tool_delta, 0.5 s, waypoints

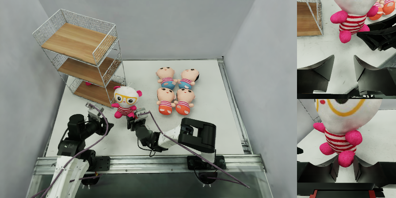R -93 851 389, -46 10 88, 88 21 43, 33. L -209 819 339, 52 45 72, 85 -18 -50, 54. Camera 968, 0 86 51, 100 0 0

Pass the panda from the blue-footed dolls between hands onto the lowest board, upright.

R498502500499501499467 L502505527510499494501
